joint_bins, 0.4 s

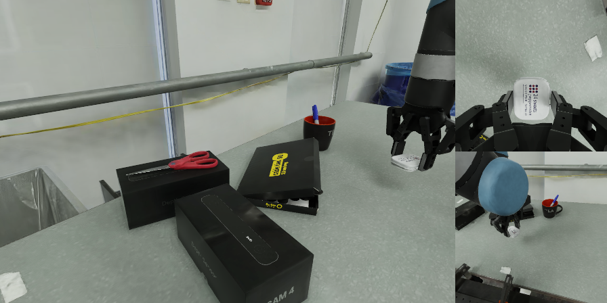R joints -207 -85 137 -142 -90 90, 399 -53 91, 1 0 -100, -89 46 -1, 48. Camera 345 553 322, 61 -68 -41, -75 -67 -1

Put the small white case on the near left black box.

188 152 86 146 129 174 25
